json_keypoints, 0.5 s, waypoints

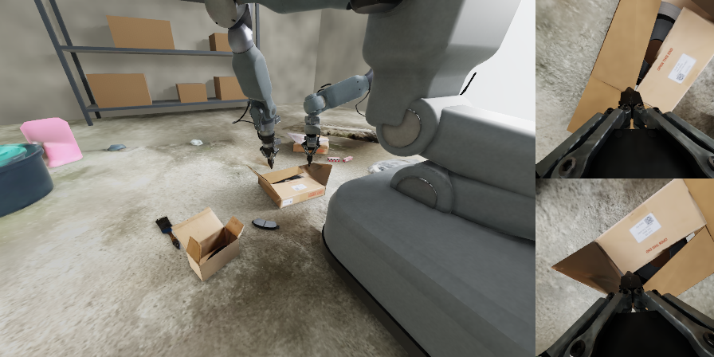R 374 25 135, -18 11 -98, 52 85 0, 0. L 426 218 141, 10 -18 -98, -88 -48 0, 0. Camera -368 635 569, 78 -39 -48, -45 -89 0
{"right": {"points": [395.2, 12.0, 252.0, 368.3, 16.6, 134.7, 378.8, 33.6, 134.6]}, "left": {"points": [414.1, 239.7, 258.3, 417.1, 212.7, 140.9, 434.6, 222.3, 140.9]}}

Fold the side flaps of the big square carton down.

{"right": {"points": [381.9, -42.4, 291.8, 344.9, -30.9, 177.7, 355.4, -13.8, 177.8]}, "left": {"points": [420.0, 303.8, 297.7, 428.4, 267.6, 183.1, 446.0, 277.2, 183.1]}}
